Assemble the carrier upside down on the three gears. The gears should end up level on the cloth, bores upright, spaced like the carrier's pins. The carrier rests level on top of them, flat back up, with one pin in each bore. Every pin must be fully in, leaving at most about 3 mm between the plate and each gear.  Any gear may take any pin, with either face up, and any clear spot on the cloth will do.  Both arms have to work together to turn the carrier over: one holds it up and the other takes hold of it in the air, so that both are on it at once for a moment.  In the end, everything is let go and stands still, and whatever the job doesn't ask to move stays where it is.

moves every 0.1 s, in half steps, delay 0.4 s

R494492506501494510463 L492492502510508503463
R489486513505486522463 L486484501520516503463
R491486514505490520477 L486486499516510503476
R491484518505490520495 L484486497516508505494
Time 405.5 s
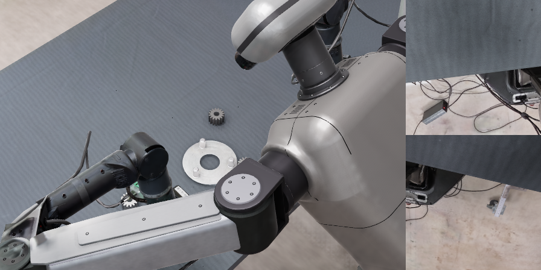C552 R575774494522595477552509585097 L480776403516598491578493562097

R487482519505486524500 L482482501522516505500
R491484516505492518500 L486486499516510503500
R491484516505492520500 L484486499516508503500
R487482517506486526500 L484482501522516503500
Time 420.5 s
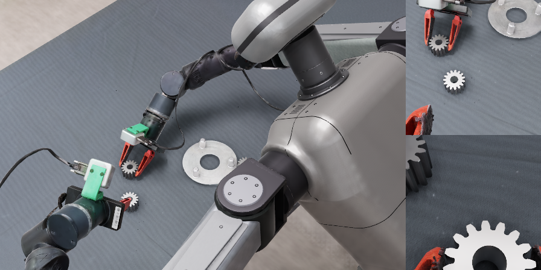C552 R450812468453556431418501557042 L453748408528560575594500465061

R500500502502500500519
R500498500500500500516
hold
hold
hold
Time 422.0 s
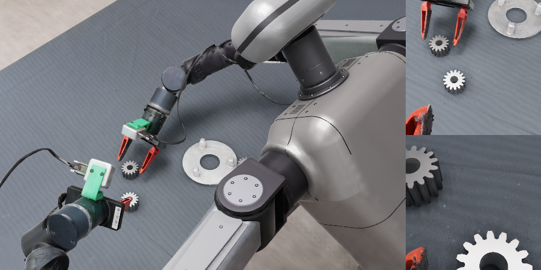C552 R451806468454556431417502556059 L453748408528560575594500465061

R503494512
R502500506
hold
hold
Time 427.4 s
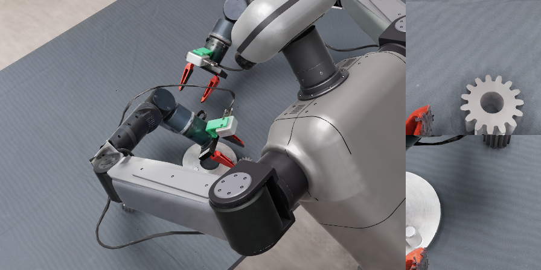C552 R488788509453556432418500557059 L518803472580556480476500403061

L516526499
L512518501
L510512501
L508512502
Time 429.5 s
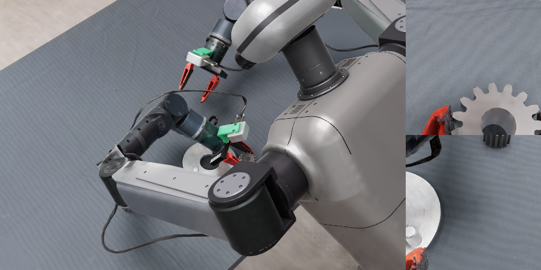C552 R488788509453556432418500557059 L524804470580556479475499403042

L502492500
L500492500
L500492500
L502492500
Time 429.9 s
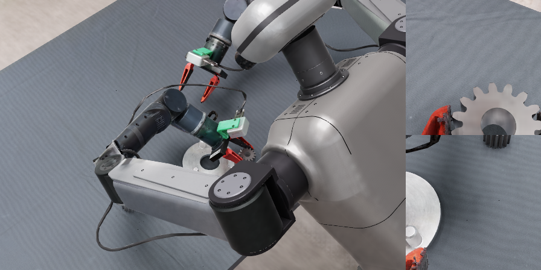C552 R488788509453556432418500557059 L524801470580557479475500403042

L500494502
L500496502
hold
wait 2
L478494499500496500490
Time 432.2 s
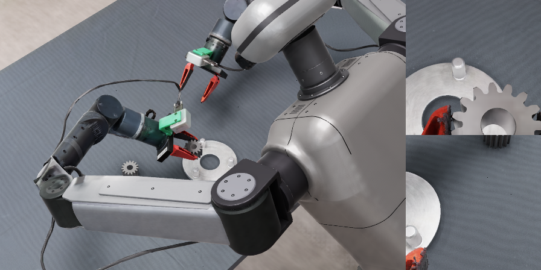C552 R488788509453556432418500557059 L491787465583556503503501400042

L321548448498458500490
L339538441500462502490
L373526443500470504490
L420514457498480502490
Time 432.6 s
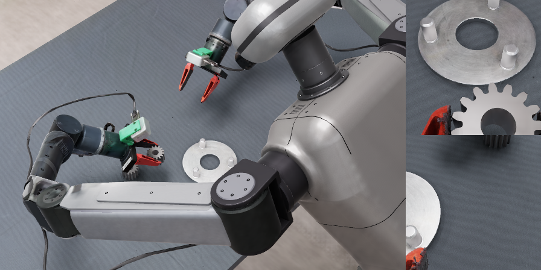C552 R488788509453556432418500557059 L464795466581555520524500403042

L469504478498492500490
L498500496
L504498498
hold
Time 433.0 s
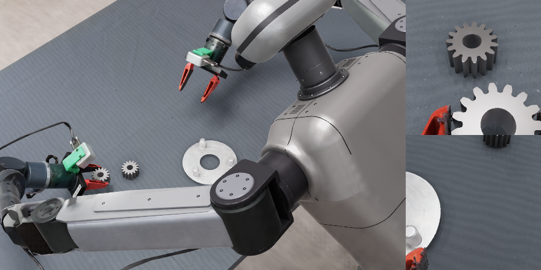C552 R488788509453556432418500557059 L434802456572557539547500412042

hold
hold
hold
hold
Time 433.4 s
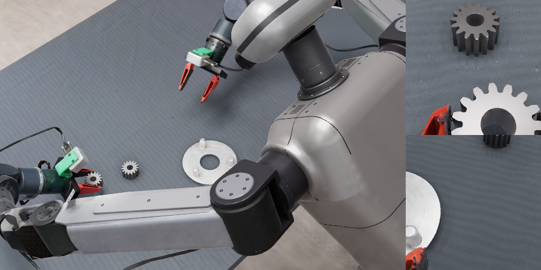C552 R488788509453556432418500557059 L432803454572557541549500413042

hold
hold
L500506502
L500512504
L502516506
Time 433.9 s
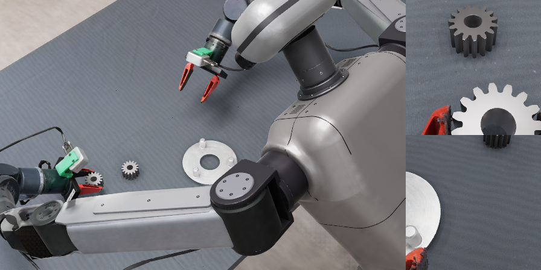C552 R488788509453556432418500557059 L433802454572557540549500413042

L502516506
L502516506
L502514504
L502512504
L502510504
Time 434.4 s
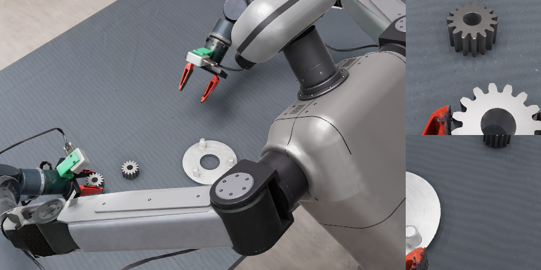C552 R488788509453556432418500557059 L433804454572556540548500412042

L502510504
L502510504
L502508502
L500508502
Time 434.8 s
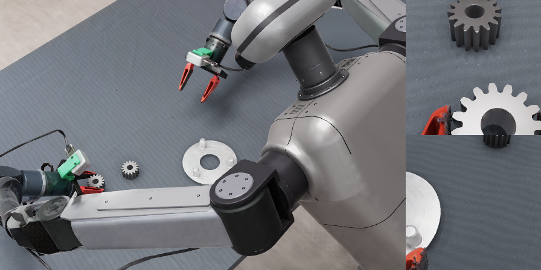C552 R488788509453556432418500557059 L433806455572556540548500412042

L500506502
L500506502
L502506502
L500508502
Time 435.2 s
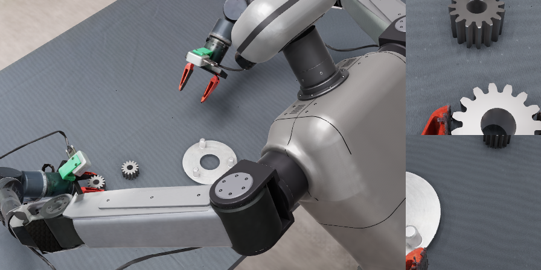C552 R488788509453556432418500557059 L433808455572556540548500412042

L500508502
L502506502
L502506502
L500506502
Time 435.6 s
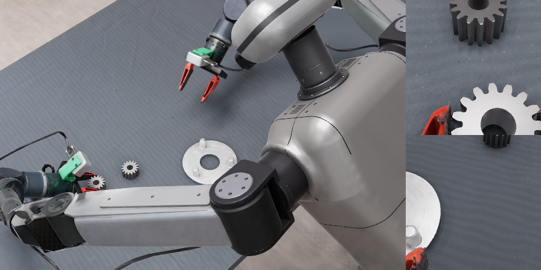C552 R488788509453556432418500557059 L433809456572556540548500412042

L500508502
L502506502
L502504502
hold
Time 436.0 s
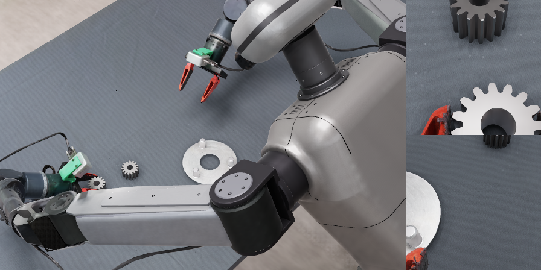C552 R488788509453556432418500557059 L433810456572556540548500412042

hold
hold
hold
L498502500
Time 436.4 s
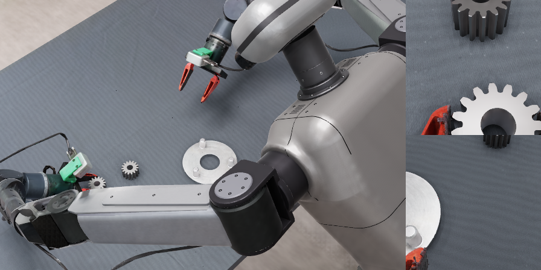C552 R488788509453556432418500557059 L433811456572556540548500412042

L496502498
hold
hold
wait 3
L500500500500498500519
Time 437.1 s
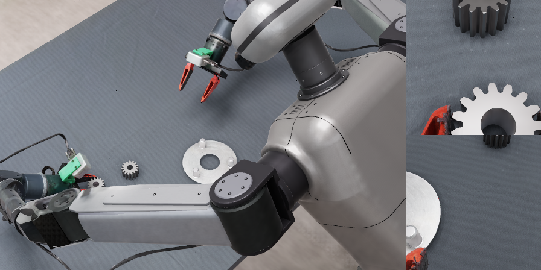C552 R488788509453556432418500557059 L433811456572556540548500412042

L500500500500498500519
L498502500500498502517
L494506498
L496504498
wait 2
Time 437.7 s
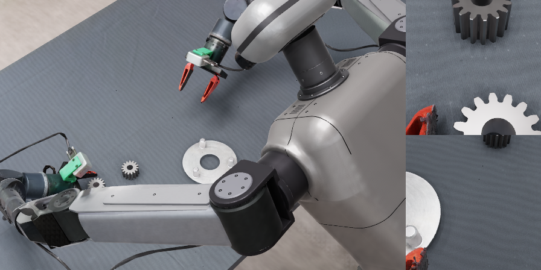C552 R488788509453556432418500557059 L433810457573555540548500412058

L494490496
L492478496
L486472493
L484472493
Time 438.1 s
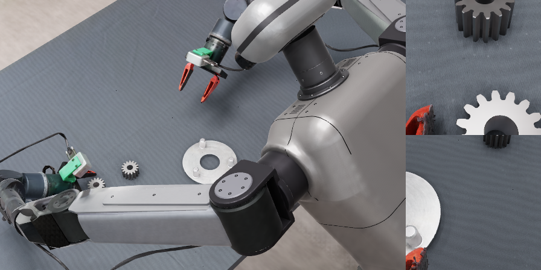C552 R488788509453556432418500557059 L433810457572556541549500413059

L486472493
L490478493
L490478493
L490476491500502500500
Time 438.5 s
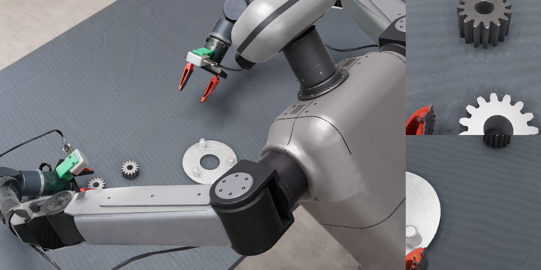C552 R488788509453556432418500557059 L431806456572556541549500413059

L490472493
L490470493
L490470491
L492476492
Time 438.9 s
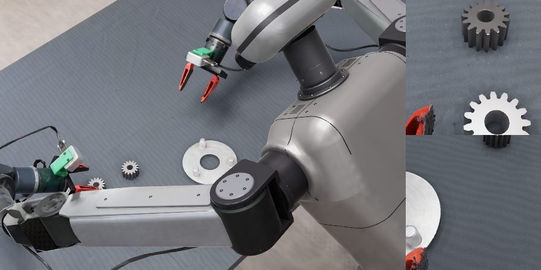C552 R488788509453556432418500557059 L429802455572556541549500413059

L496488494
L500496496
hold
hold
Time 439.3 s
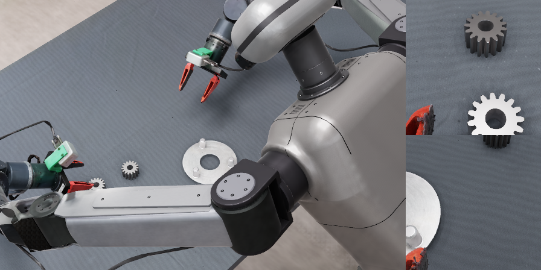C552 R488788509453556432418500557059 L427797454572556541549501413059

R502502494500498498500
R509506478500494494500
R519510453503486488500
R526514429505478482500
R535518416507474478500
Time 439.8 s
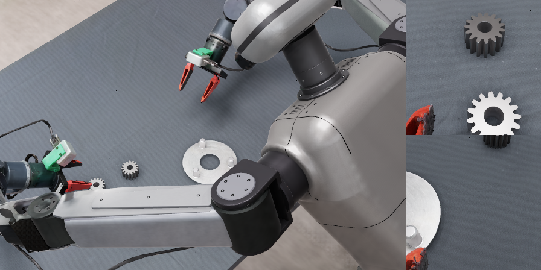C552 R488788509453556432418500557059 L427796454572556541549501413059

R541520410511472475500
R547524411518470473500
R547524417523470475500
R544522424527474478500
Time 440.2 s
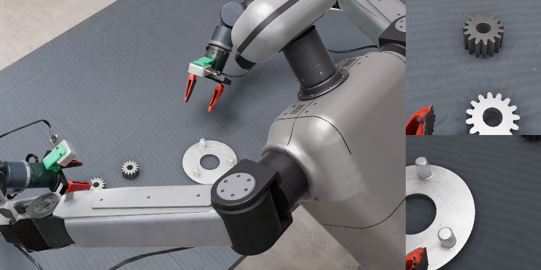C552 R493790500466562430413508549059 L427796454572556541549501413059

R540518436533478482500
R531516448537484488500
R521512455536488494500
R512506463536494500500
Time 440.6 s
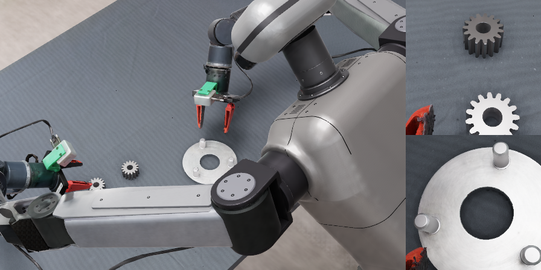C552 R503795486492577436409520536059 L427796454572556541549501413059

R502500468534498506500
R496496472529500510500
R491492475525502511500
R491490477519504511500
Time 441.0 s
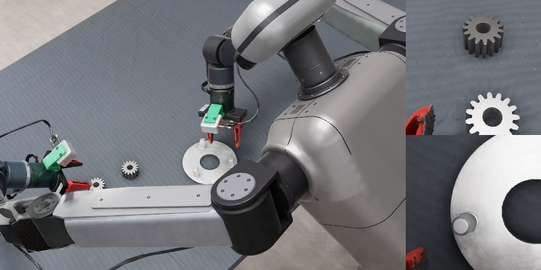C552 R509798478503591459408519535059 L427796454572556541549501413059

R491492481512502509500
R495496488506500506500
R498500494
R500502496
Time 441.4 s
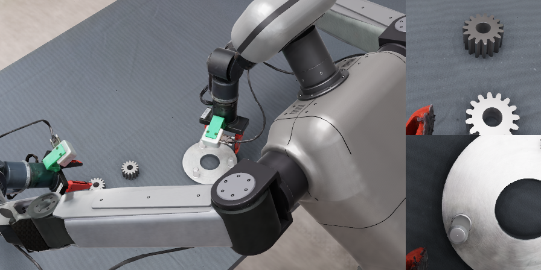C552 R508797475497598480409505541059 L427796454572556541549501413059

hold
hold
hold
hold
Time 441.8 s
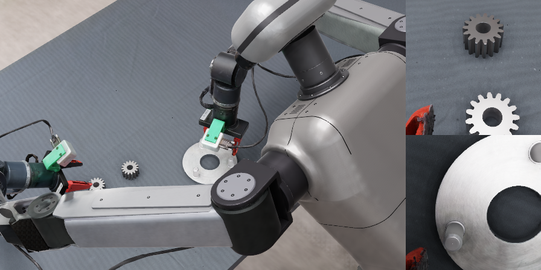C552 R507796474493598484409500541059 L427796454572556541549501413059

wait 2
R504510496
R508520492
R515528491500502498500
R515530489
R515528489
R513524491
R510520493
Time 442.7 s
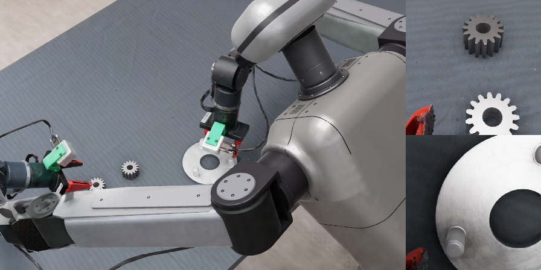C552 R508799473493599485409500542059 L427796454572556541549501413059

R506520496
R504520498
R502518500
R502516500
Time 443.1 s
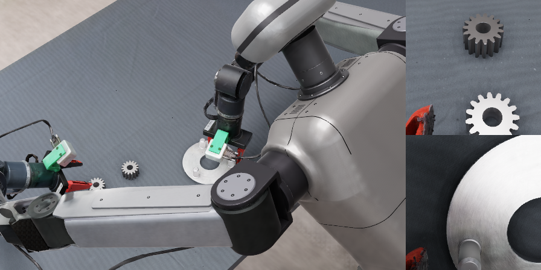C552 R510803471493599485409500542059 L427796454572556541549501413059

R500516500
R500514500
R500512500
R500510500
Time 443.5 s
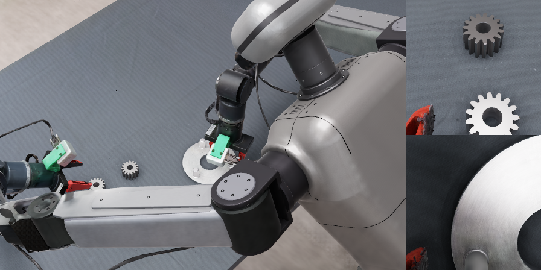C552 R510807471493599484409500542059 L427796454572556541549501413059

R500510498
R500510498
R500508498
R498508500
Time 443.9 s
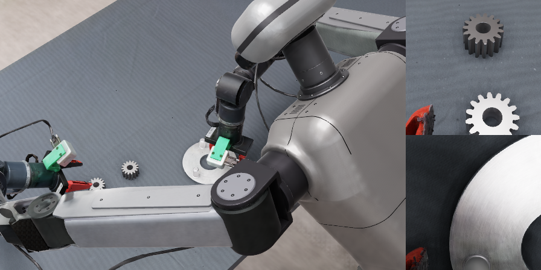C552 R510809471494599485409501542059 L427796454572556541549501413059

R498506500
R500506498
R500506498
R498506498
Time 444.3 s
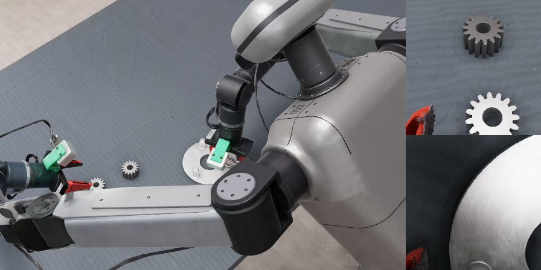C552 R511811471494599485409501542059 L427796454572556541549501413059

R498506500
R498506500
R500506500
R500506500
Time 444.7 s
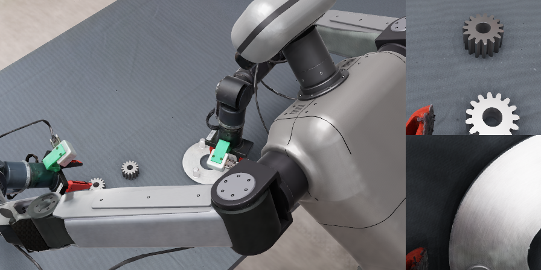C552 R511812471494599485409501542059 L427796454572556541549501413059

R498506500
R498506500
R498504500
hold
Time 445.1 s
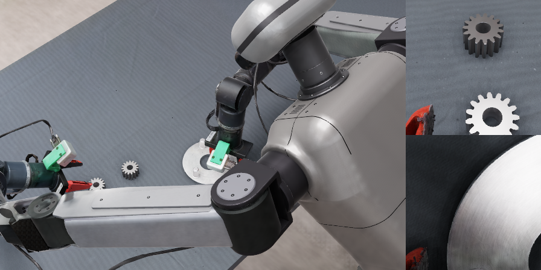C552 R511813471494599485409501542059 L427796454572556541549501413059

hold
hold
hold
hold
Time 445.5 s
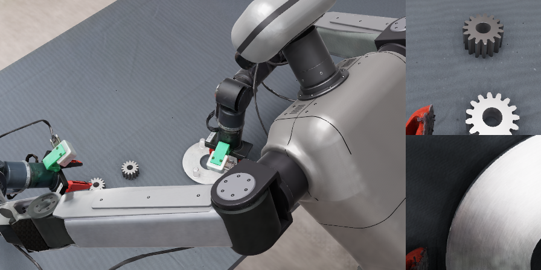C552 R510813471494599485409501542059 L427796454572556541549501413059

R500504500
R498508498
R498508498500502500460
R500504498500502500460
R500500500500500500460
R500500500500500500460
R500500500500500500460
R500500500500500500460
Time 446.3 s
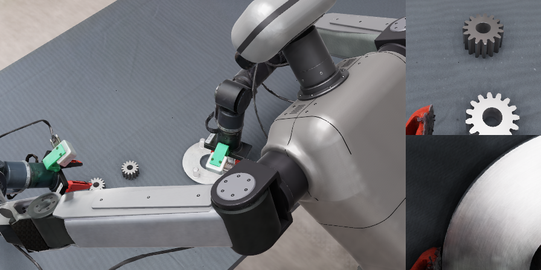C552 R510815471493599485409500542045 L427796454572556541549501413059

R500494500
R500488500
R500478502
R500468502
R496460504
R492458506
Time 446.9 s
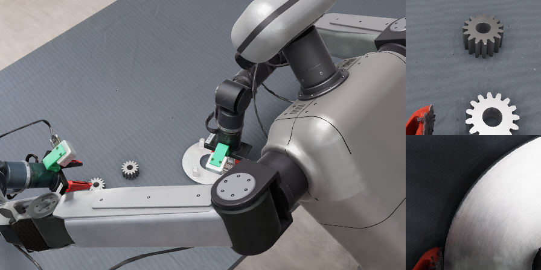C552 R510815471493599485409501542044 L427796454572556541549501413059

R492460506
R494460506
R494458506
R494466506
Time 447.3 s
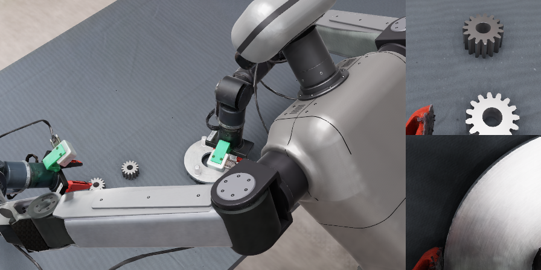C552 R511810470495599484410502543044 L427796454572556541549501413059

R494466508
R494464506
R494460506
R494458506
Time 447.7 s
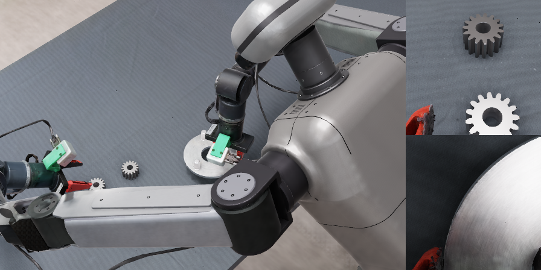C552 R511805470495599484410502543044 L427796454572556541549501413059

R494458506
R494458506
R494460506
R494466504
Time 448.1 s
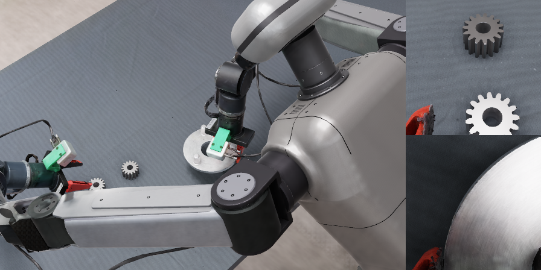C552 R511799470495599484410503543044 L427796454572556541549501413059

R494478502
R494488502
R496492500
R496492500
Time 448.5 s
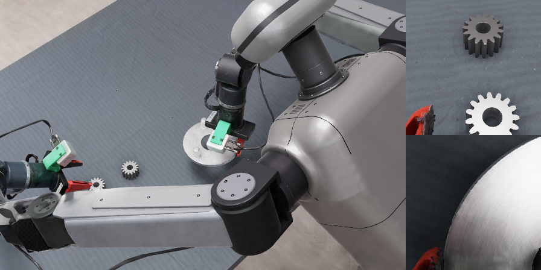C552 R511793471495599484410502543044 L427796454572556541549501413059

R496492500
R496492500
R496494500
R498496500
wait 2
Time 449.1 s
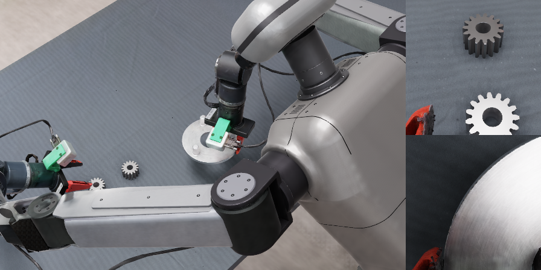C552 R510792471494599484410501543044 L427796454572556541549501413059

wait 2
R502500498498504500490
R504502492492510494490
R509506486487520487490
R511508483481532479490
R511508475476542473490
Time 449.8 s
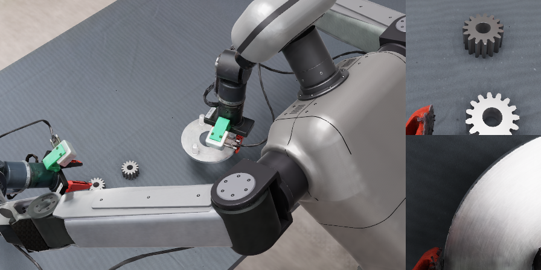C552 R510791471494599484410501543044 L427796454572556541549501413059

R514506467470550464490
R510500463468558458490
R502492460465566452490
R490484457461574446490
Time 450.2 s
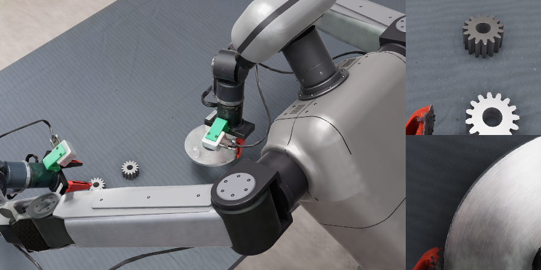C552 R512791466500597474418515556044 L427796454572556541549501413059

R476476459459580442490
R462468464460582436490
R447462475458584431490
R431458488456586427490
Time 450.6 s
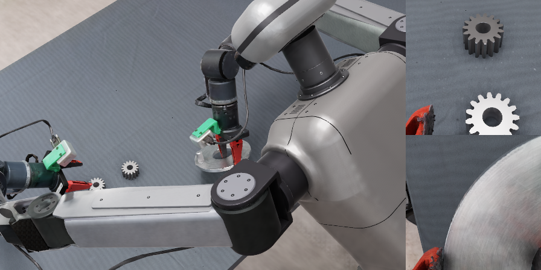C552 R513789458512585449458551575044 L427796454572556541549501413059

R416458503454586425490
R405462521452584423490
R398468538450582425490
R395476554450580427490
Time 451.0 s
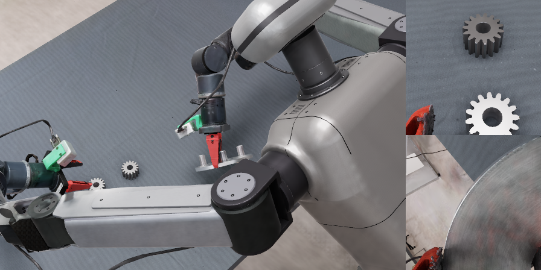C552 R503782451507561421531574560044 L427796454572556541549501413059

R400484568450574429490
R407492579452566435490
R417500583453560443490
R429506584457554449490
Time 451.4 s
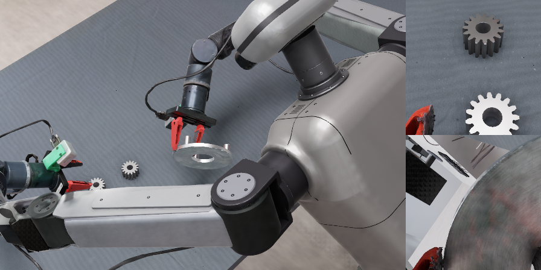C552 R483773455480535408585552501044 L427796454572556541549501413059

R443510577460546456490
R458512566468536466490
R471510548475526475490
R486508529483514483490
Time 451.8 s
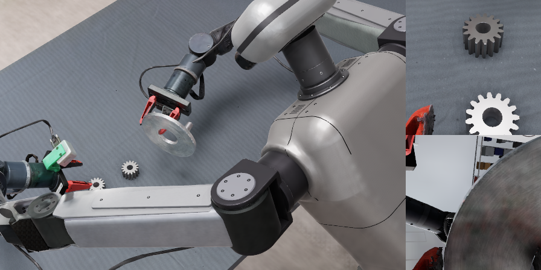C552 R464771471449521416586505449044 L427796454572556541549501413059

R497504510490506493490
R502502500494502496490
R504500498
R504498498
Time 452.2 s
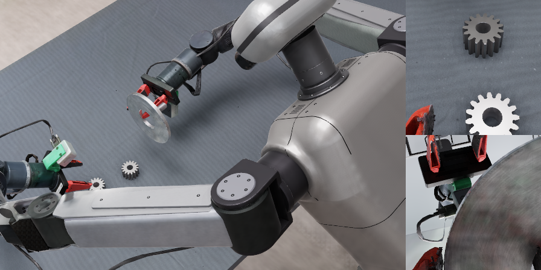C552 R456773483435518427570478432044 L427796454572556541549501413059

R504498498
hold
hold
hold
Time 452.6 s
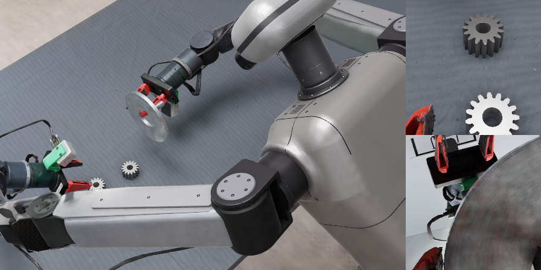C552 R455773484433518428568475431044 L427796454572556541549501413059

hold
hold
L506498504504502498500
L521494513516504497500
